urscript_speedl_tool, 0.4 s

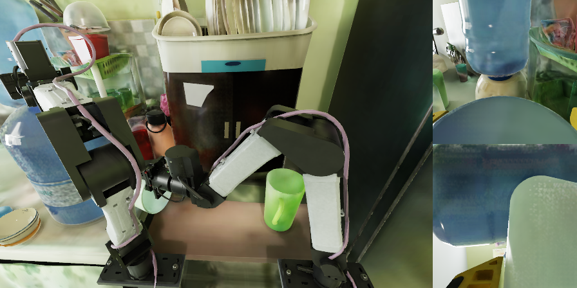R -238 352 443, -89 8 44, 7 100 -3, 9. L -509 116 578, -68 2 73, 73 -1 68, 94. Camera 559, -2 52 86, 100 3 0

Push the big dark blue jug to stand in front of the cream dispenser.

speedl(in_tool([0.001, 0.000, 0.021, -0.01, -0.01, -0.01]), a=5) # right
rq_move(255) # right
speedl(in_tool([-0.003, -0.007, 0.026, 0.01, -0.01, 0.00]), a=5) # left
rq_move(0) # left
